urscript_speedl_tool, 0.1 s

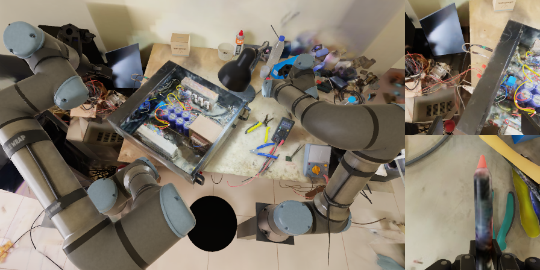R 477 935 729, 11 98 15, 96 -15 24, 21. L -362 583 546, 5 86 50, 99 2 -12, 88. Camera 1011, 2 88 47, 100 -2 0

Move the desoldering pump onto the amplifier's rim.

speedl(in_tool([-0.001, -0.002, 0.003, 0.00, 0.00, 0.00]), a=5) # right
rq_move(255) # right
speedl(in_tool([0.000, 0.000, 0.000, 0.00, 0.00, 0.00]), a=5) # left
rq_move(0) # left
